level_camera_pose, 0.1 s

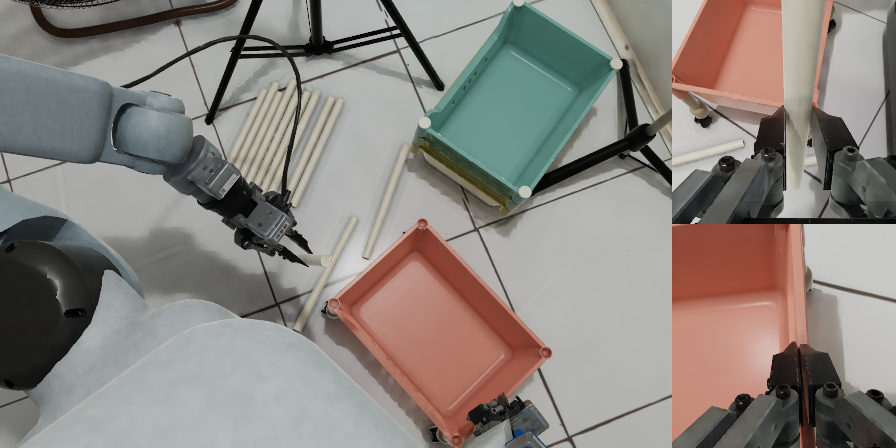R 269 1057 -38, 33 83 44, 67 12 -73, 3. L -44 924 166, 61 68 -40, -57 3 -82, 15. Camera 1209, 0 97 23, 100 0 0
R567764241533583544567512427003 L489731292561568460443503418015

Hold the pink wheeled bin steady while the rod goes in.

R567764241533583544567512427000 L495730286562563454440501420000
